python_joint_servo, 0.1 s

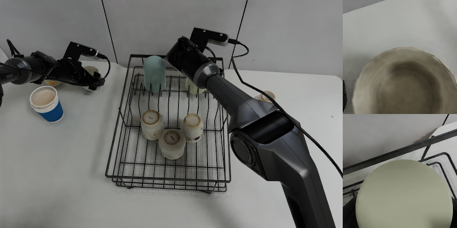R joints 34 143 -128 -37 60 65, 547 -71 113, 57 -20 -79, -33 -94 0, 59. L joints 4 130 -86 -50 21 66, 547 280 46, 57 -21 -79, -36 -93 0, 90. Camera 2 -28 686, 55 4 -84, 7 -100 0
right.servo_j([0.592, 2.494, -2.230, -0.645, 1.047, 1.134])
right.gripper.move(0.059)
left.servo_j([0.067, 2.275, -1.493, -0.875, 0.359, 1.159])
left.gripper.move(0.090)

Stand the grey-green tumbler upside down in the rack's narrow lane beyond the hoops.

right.servo_j([0.587, 2.501, -2.247, -0.642, 1.057, 1.130])
right.gripper.move(0.071)
left.servo_j([0.068, 2.276, -1.497, -0.895, 0.360, 1.173])
left.gripper.move(0.086)
